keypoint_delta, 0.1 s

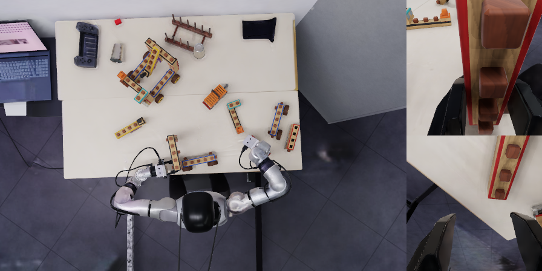R 272 1386 -23, 14 98 -16, 62 4 79, 51. L -115 1412 -78, 94 26 21, 21 2 -98, 31. Camera 1505, 0 100 5, 100 0 0

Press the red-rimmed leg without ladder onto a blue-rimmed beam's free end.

R522546509499500499515495497 L500500500494499530507501469
